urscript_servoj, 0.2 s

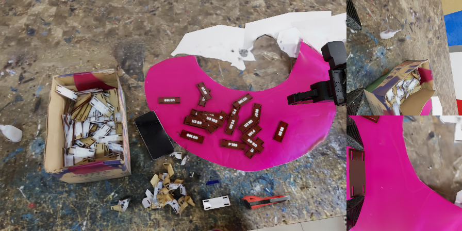R joints -124 -63 151 -78 -119 42 -4, 488 -507 48, 31 0 -95, -3 -100 -1, 79. L joints 24 25 72 -152 -3 76 -94, 264 449 241, 75 -29 -59, -35 -94 2, 95. Camera 153 -17 757, 43 -6 -90, -14 -99 0
servoj([-2.1687, -1.0927, 2.6328, -1.3574, -2.0735, 0.7417, -0.0619]) # right
rq_move(43) # right
servoj([0.4244, 0.4389, 1.2622, -2.6458, -0.0603, 1.3258, -1.6427]) # left
rq_move(0) # left

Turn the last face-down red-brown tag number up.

servoj([-2.1048, -0.9323, 2.6574, -1.1982, -1.9790, 0.8558, 0.1650]) # right
rq_move(71) # right
